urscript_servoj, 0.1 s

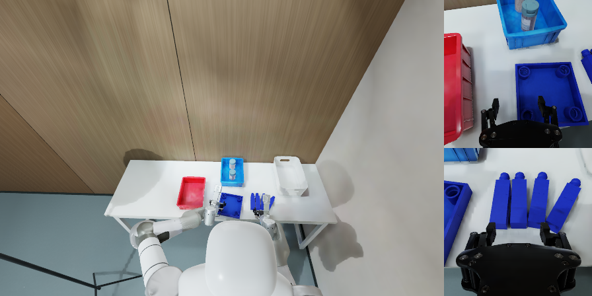R joints 6 6 -12 -102 25 54 -23, 513 -180 91, 74 2 -67, 0 -100 -2, 56. L joints -66 33 93 -89 -101 11 47, 555 97 95, 70 -12 -71, -16 -99 0, 71. Camera -64 29 1269, 69 4 -72, 5 -100 -1
servoj([0.1077, 0.1134, -0.2078, -1.7827, 0.4287, 0.9357, -0.4080]) # right
rq_move(53) # right
servoj([-1.1447, 0.5758, 1.6275, -1.5535, -1.7714, 0.1866, 0.8188]) # left
rq_move(0) # left

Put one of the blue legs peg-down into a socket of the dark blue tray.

servoj([0.1366, 0.0996, -0.2372, -1.7075, 0.4609, 0.9246, -0.4779]) # right
rq_move(54) # right
